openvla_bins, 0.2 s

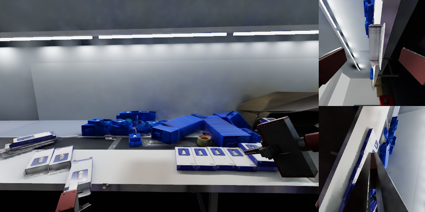R 313 160 529, -50 37 78, -30 -92 24, 0. L -297 325 538, -37 -16 92, 1 98 17, 91. Base. Camera 432, -1 -98 -18

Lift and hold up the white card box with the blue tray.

128 128 128 128 128 128 0 126 129 134 128 128 127 196 128 128 128
